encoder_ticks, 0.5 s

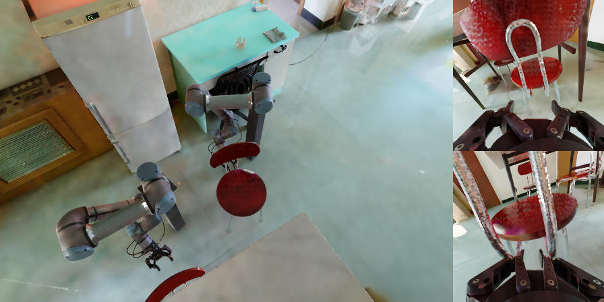R joints -225 3 121 -180 -45 67, -96 -89 -382, -78 22 -59, 45 86 -26, 37. L joints 166 0 142 -214 -37 88, -293 688 -249, -81 1 -59, 20 94 -27, 88. Camera -712 618 1455, 35 -37 -86, -72 -69 0
-510,2077,3421,-1,1540,2807,37,3938,2043,3668,-391,1622,3048,88

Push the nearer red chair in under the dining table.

-524,2069,3421,28,1530,2780,38,3938,2043,3668,-391,1622,3048,88
